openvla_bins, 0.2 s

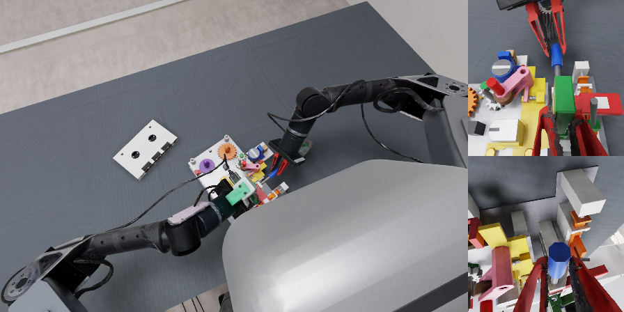R 130 46 704, -26 77 59, 59 60 -53, 14. L 38 93 626, 62 -27 73, 61 76 -23, 11. Camera 773, 0 -38 -93

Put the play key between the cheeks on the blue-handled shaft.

128 128 128 128 128 128 30 127 131 130 132 132 126 0
